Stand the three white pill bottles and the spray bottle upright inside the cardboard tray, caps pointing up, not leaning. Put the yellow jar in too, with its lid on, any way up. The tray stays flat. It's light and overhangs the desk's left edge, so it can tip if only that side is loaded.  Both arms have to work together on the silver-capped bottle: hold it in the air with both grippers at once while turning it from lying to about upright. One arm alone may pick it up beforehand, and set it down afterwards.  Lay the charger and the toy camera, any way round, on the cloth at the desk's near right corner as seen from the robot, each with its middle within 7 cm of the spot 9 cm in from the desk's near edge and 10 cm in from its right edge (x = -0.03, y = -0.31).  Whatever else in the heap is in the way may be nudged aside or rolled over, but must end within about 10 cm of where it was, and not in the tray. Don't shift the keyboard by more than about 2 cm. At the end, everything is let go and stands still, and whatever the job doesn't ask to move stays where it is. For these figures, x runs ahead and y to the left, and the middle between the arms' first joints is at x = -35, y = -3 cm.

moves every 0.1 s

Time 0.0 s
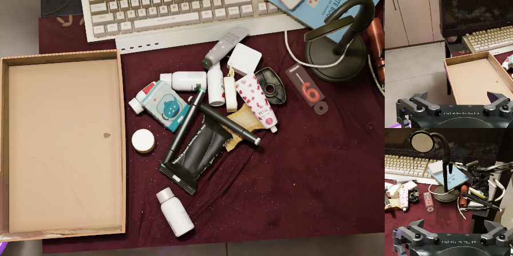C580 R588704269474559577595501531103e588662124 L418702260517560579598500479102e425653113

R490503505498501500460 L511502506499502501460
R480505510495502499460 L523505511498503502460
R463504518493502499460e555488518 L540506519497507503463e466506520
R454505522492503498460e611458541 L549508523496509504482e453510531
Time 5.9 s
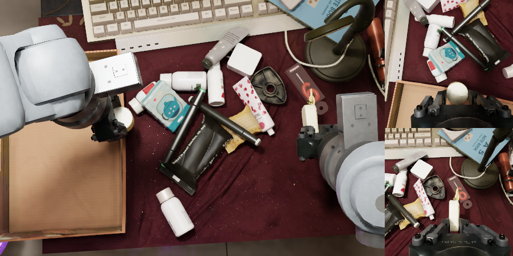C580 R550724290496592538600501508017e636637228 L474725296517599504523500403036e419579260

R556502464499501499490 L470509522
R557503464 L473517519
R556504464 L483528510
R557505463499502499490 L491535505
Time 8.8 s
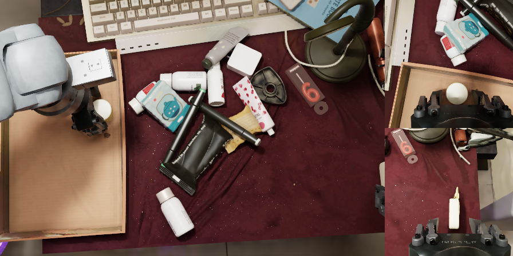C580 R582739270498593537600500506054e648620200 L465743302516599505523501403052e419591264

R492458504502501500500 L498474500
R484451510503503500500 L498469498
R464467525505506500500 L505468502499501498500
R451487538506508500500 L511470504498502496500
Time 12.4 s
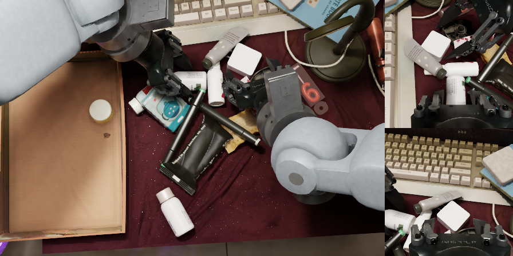C580 R524744323483576563597500526067e613637258 L503744314546588486499484401045e429619270

R497508510 L502500502e497506499
R498505508 L502500501e496506498
R498503506
R499501503
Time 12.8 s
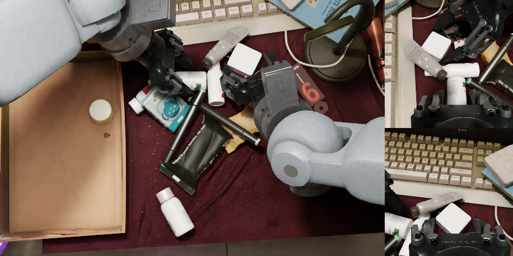C580 R524746325483576563597500526067e611639259 L503745315546588486499485401045e428620270

hold
hold
hold
hold
R499499500500500500460 L500499501500500500460
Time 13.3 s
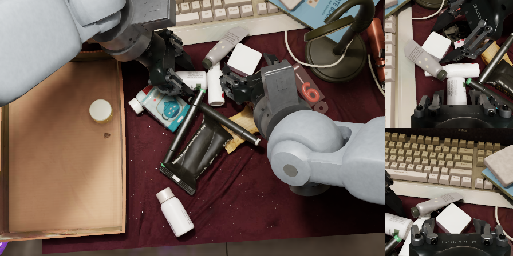C580 R524746325483576563597500526065e611639259 L503744315546588486499485401040e428620270

R499500500500500500460 L500499501500500500460
R499500500500500500460 L500500500500500500466
R499500500500500500460 L500500500500500500466
R500500500500500500460 L500500501500500500467
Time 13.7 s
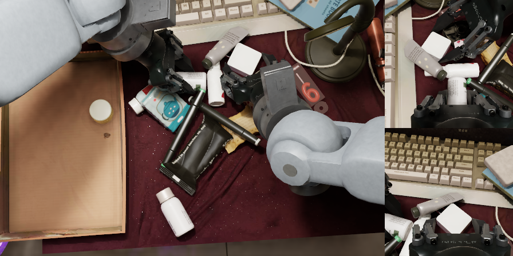C580 R523746325483576563597500526064e611639259 L503744315546588486499485401034e428619269

R501492497 L500485501
R502485494 L500471501
R502476488 L496460502506506497490
R503472483 L492459499512511496490e467472489
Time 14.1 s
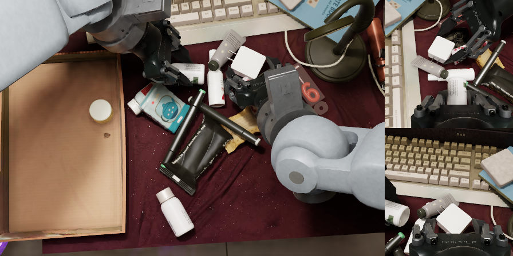C580 R525740322483576563597500526064e614636257 L501733316547588489494491401034e422612268

R504474474 L484474498519518494490e461480484
R505478468e520498483 L485488495524525492490
R507483464e521502480 L480497493525526494490
R509486463500501501490 L479496494526525495490
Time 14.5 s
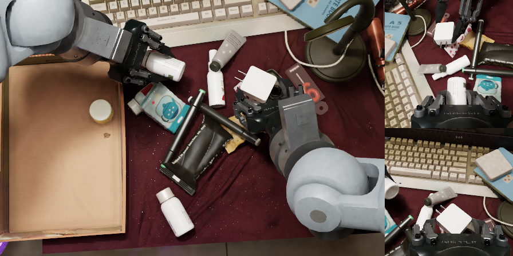C580 R528733312483575564597499526064e621634252 L494728317552586502465523409034e409606262

R514489465500502500490 L479496495527525496490e465497478
R518493465499503500490 L479497493527524497490e465502476
R523497466499504501490 L481497494527523497490
R525499468500504501490e521502470 L481497494528523499490
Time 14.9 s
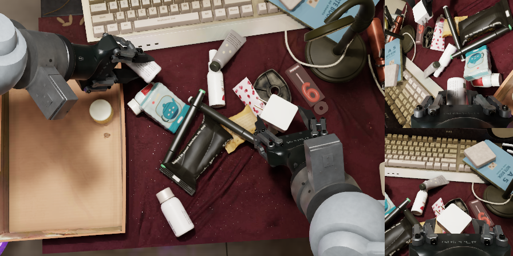C580 R535729299486575565598500522064e628633244 L484726317558579518439557445034e396605252

R527501469499504500490e520503469 L478499495528522501490
R526501469499505500490 L479499496529521502490
R526499471500505500490 L478499497530520504490e475510475
R527502468499505500490 L478500496530519505490e477512475
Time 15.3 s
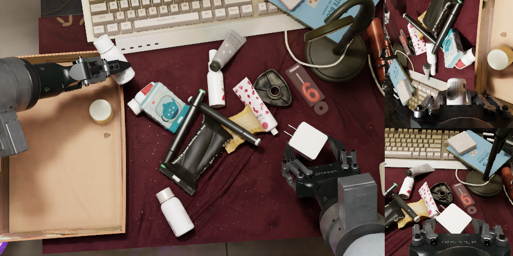C580 R546730288490575565599500516064e636633233 L475726316563571532425567498034e386606243

R528501469499505500490 L479500498530518506490
R527501469499505500490 L479501498530518508490
R526505470499505501490e514495467 L477502497530517509490
R526509470499505500490e512496468 L476503497530516510490e488511483
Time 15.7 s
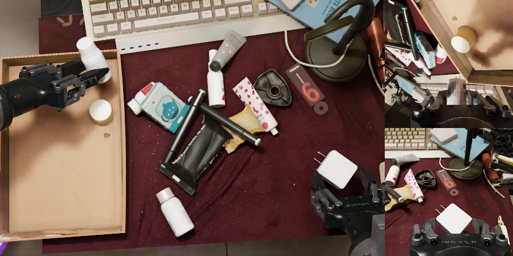C580 R557730277494575566600500509064e642630221 L466725317566560546425547547034e380609236

R519521479499504500490 L475504497531514511490e489513484
R509531488 L474503500532513512490
R504532496 L480524499524510510490
R502528498 L483546500517507507490
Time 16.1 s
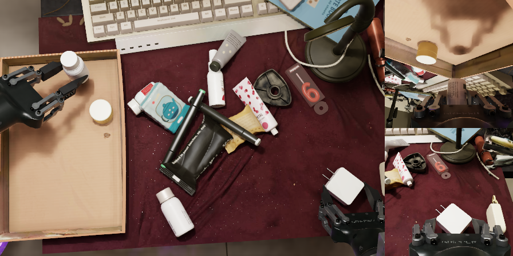C580 R562742271496575565600500506064e642634219 L457730316567547557433506574034e378616233

R501517500 L490544498508504505490e505539502
R501510499 L492529501e497531490
R500504500 L495510506
R499503500 L498506503
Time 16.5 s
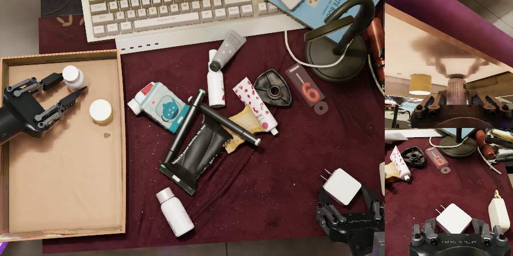C580 R562745271496576565600500506064e640636220 L455741316567547558434500576034e380627233

L500503501
Re501503496 Le498505495
Re501502496 Le497505494
hold
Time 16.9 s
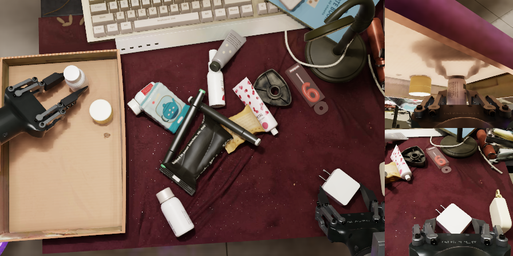C580 R562746271496576565600500506064e640637220 L455741316567546558435500576034e379628232

hold
hold
hold
R501500500500501500514 L500501500500500500515
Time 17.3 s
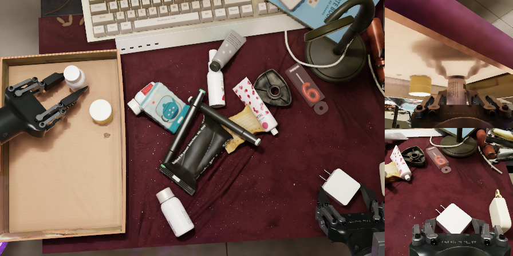C580 R562746271496576565600500506064e641637220 L455741316567546558435500576034e379628232

R501500500500500500511 L500500500500500500515
R500500500500500500509 L500500500500500500513
R500500500
hold
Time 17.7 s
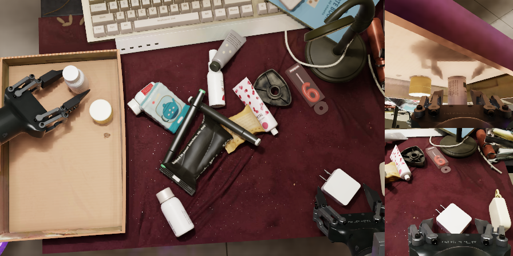C580 R562746271496576565600500506073e641637220 L455742316567547558435500576048e379628232

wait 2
R500487497 L494494495
R500474495 L488488490
R491459499499500500500 L484478486
R483452503497500500500 L485470484e477485460
